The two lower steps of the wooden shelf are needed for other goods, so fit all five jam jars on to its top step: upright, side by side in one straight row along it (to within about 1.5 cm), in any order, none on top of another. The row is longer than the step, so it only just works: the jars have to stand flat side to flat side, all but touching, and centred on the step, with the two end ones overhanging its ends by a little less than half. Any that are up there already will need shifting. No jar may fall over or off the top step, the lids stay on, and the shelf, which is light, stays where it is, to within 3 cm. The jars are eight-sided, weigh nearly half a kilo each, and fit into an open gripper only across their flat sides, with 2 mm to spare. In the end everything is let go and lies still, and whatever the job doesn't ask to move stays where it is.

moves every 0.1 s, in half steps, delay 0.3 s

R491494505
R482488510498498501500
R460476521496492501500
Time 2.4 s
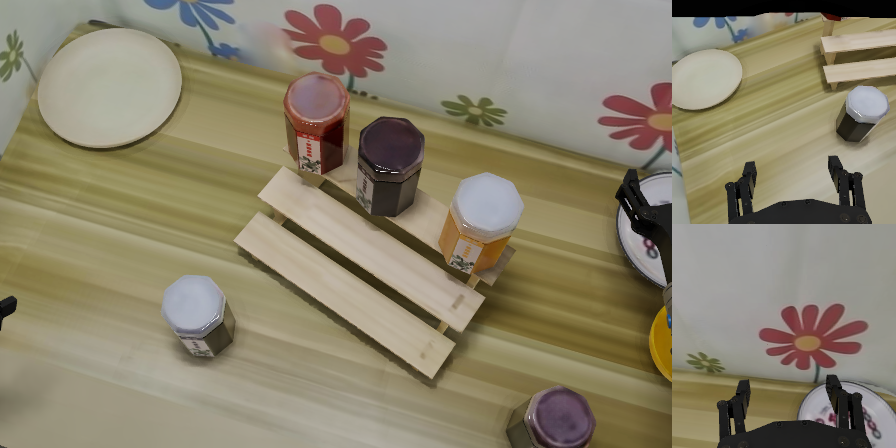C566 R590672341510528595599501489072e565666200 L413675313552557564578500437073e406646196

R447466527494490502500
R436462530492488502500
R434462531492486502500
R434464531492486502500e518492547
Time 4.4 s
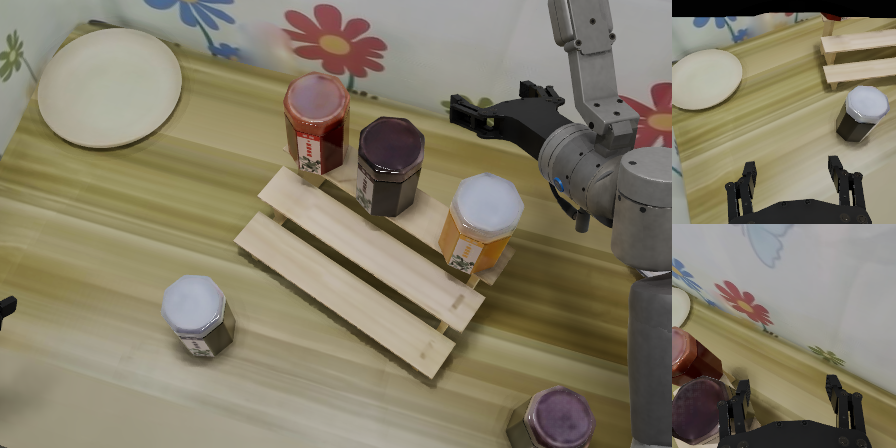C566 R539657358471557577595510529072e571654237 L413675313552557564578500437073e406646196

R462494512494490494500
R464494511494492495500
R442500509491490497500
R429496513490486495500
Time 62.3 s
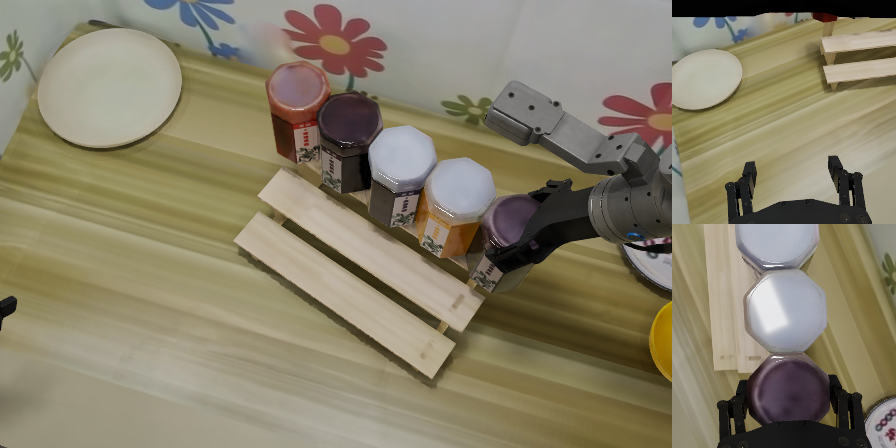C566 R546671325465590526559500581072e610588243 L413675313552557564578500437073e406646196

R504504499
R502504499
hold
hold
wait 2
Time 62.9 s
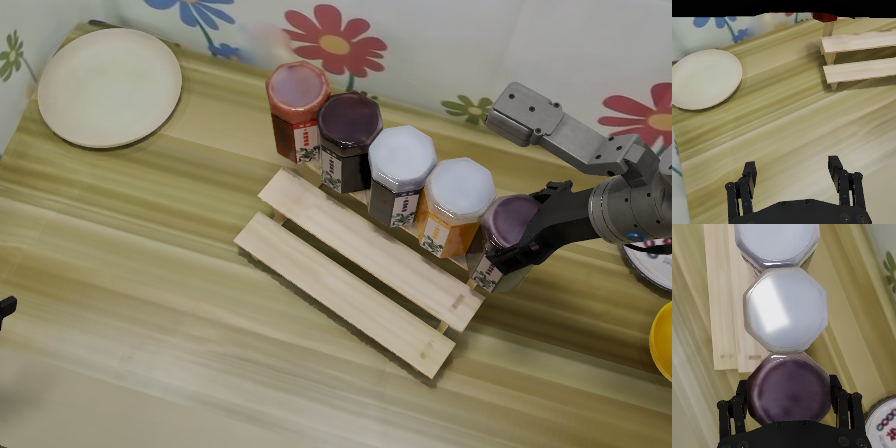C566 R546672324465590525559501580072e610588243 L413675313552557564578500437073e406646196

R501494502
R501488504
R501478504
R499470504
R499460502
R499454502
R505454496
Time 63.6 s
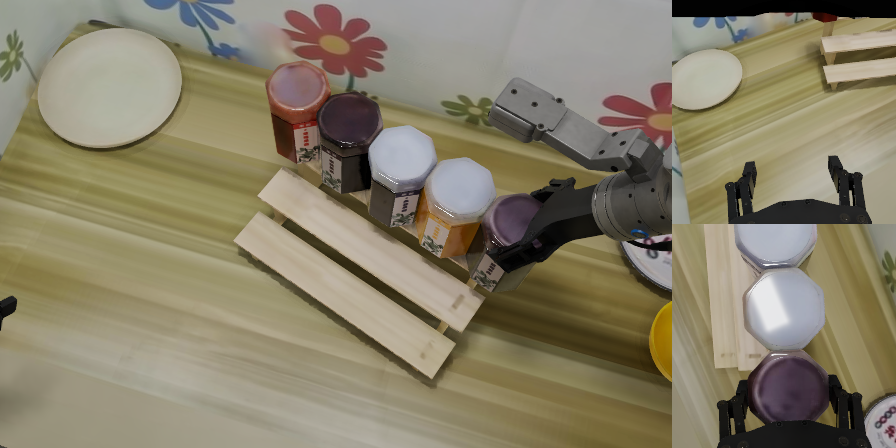C566 R546670324465591525559501580072e610587243 L413675313552557564578500437073e406646196

R511460488
R523456480
R532450474e515462460
R532456475e513462460
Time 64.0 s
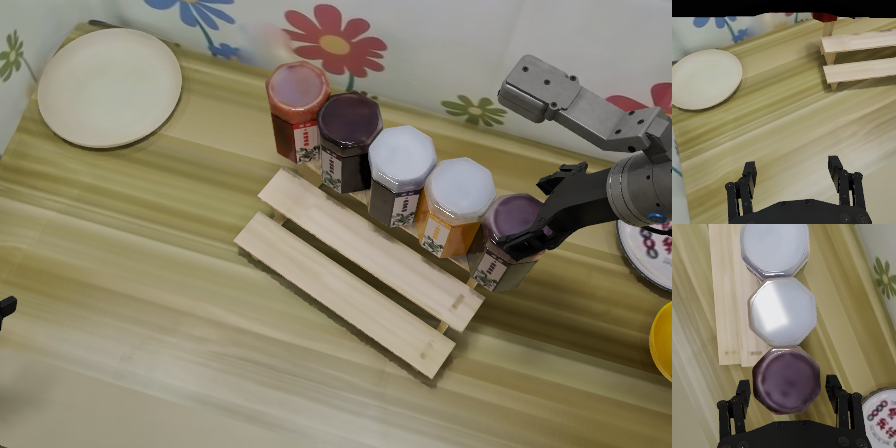C566 R547662324465590525560501580072e611583241 L413675313552557564578500437073e406646196

R529462479
R518474484
R511482488
R504492493
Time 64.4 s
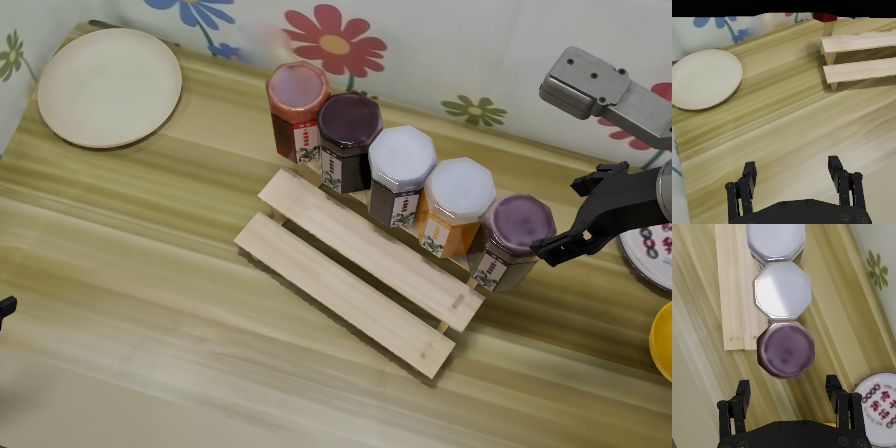C566 R553653320465590525560501580072e614578235 L413675313552557564578500437073e406646196

R501496498
hold
hold
hold
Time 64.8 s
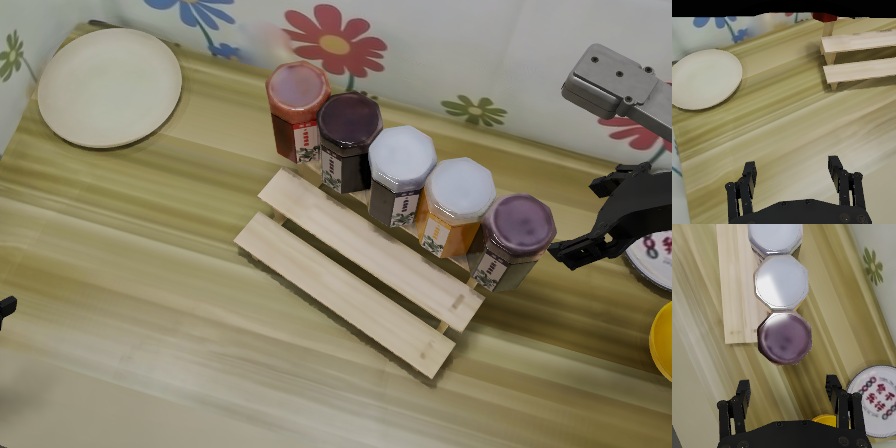C566 R555651318465590525560500580072e615576231 L413675313552557564578500437073e406646196

hold
hold
hold
hold
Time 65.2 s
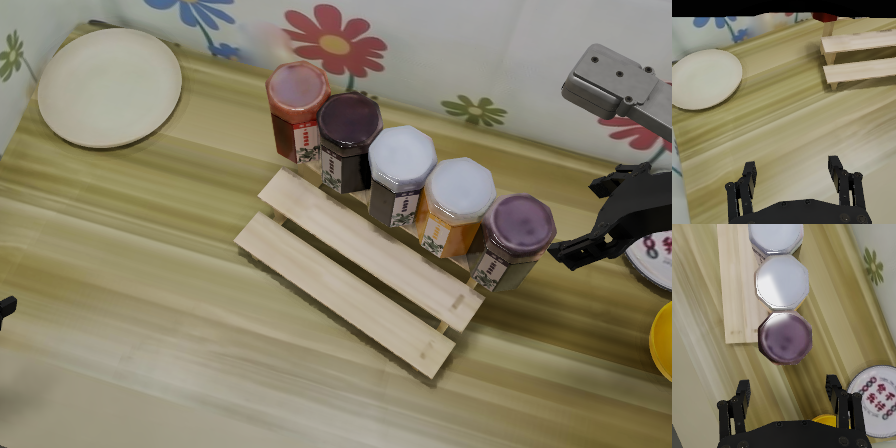C566 R555650318465590525559500580072e615576231 L413675313552557564578500437073e406646196

hold
hold
hold
hold
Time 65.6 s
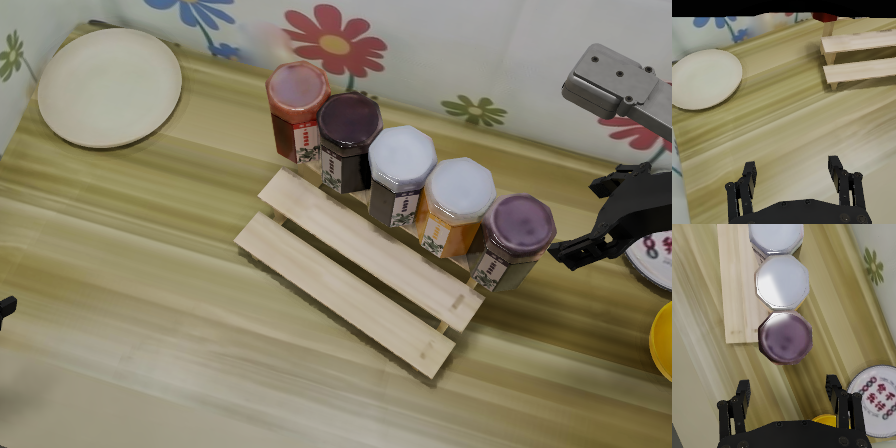C566 R555650318465590525559500580072e615576231 L413675313552557564578500437073e406646196

hold
hold
hold
hold
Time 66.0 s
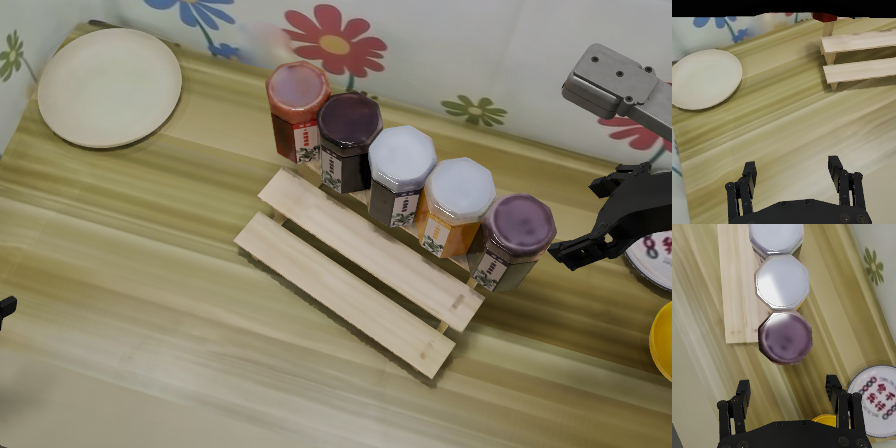C566 R555650318465590525559500580072e615576231 L413675313552557564578500437073e406646196

done
